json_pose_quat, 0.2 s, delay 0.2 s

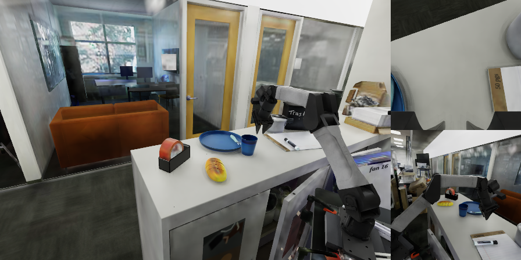R 396 -365 58, 31 -39 -87, -78 -63 1, 31. Camera 197 624 434, 49 -79 -37, -85 -53 2
{"arm": {"position": [0.396, -0.365, 0.058], "rotation": [0.113, 0.872, -0.416, 0.230], "gripper": 0.031}}

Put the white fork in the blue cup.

{"arm": {"position": [0.458, -0.329, 0.072], "rotation": [0.130, 0.859, -0.407, 0.282], "gripper": 0.032}}
